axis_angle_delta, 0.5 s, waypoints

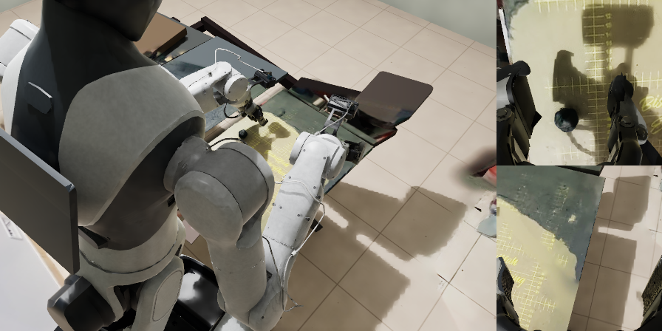R 455 -257 205, 81 8 -58, 12 -99 2, 120. L 525 62 60, 48 -10 -87, -21 -98 0, 64. Camera -255 -470 982, 51 37 -78, 59 -81 1

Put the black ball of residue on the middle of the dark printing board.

left position: -3.9 1.6 -1.3; rotation: 0.76 0.65 -0.03 0.4; gripper: 6.2
